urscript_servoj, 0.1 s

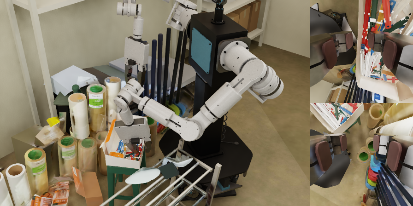R joints 26 60 -14 -105 106 78 45, 373 -249 655, 12 7 -99, 43 -90 -1, 71. L joints -134 -94 138 -73 -54 104 -125, 441 102 466, -30 -25 -92, 89 -41 -17, 47. Camera 862 1478 1755, -28 -78 -56, -94 34 0
servoj([0.4528, 1.0554, -0.2401, -1.8306, 1.8516, 1.3673, 0.7882]) # right
rq_move(75) # right
servoj([-2.3404, -1.6463, 2.4144, -1.2820, -0.9381, 1.8194, -2.1835]) # left
rq_move(138) # left

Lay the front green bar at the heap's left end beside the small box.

servoj([0.4504, 1.0598, -0.2368, -1.8302, 1.8496, 1.3624, 0.7834]) # right
rq_move(79) # right
servoj([-2.3039, -1.6481, 2.4996, -1.4157, -0.8758, 1.8438, -2.2675]) # left
rq_move(119) # left
